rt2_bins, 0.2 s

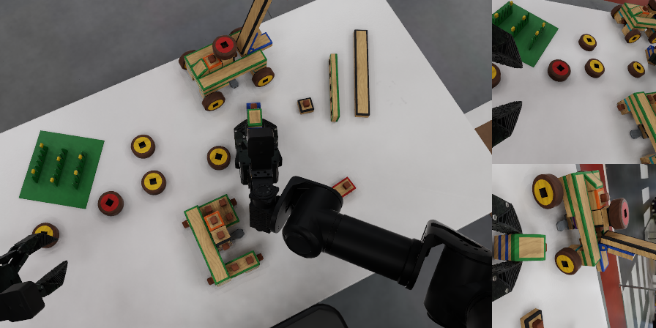R 586 -203 26, 81 -33 -49, -38 -93 0, 31. L 482 259 101, 36 -53 -76, -88 8 -47, 44. Camera 221 -8 1004, 28 -13 -95, -43 -90 0

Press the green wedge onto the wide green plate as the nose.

0 128 129 140 124 126 133 255 129 122 131 116 134 140 133
